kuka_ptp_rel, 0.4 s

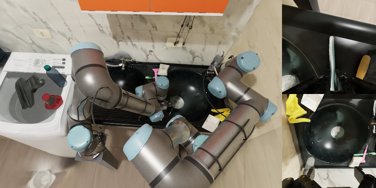R joints 45 -129 128 -109 -71 -42, 370 -367 348, 45 1 -89, -1 100 0, 87. L joints 24 -67 120 -143 -94 -79, 305 -102 25, -7 -2 -100, -23 97 -1, 13. Camera -184 -7 1039, 51 3 -86, 7 -100 1

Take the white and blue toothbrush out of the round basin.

R: GRIP(87.2)
L: PTP_REL {A1 0.00, A2 0.37, A3 0.20, A4 -0.58, A5 0.00, A6 0.00}
L: GRIP(0.0)
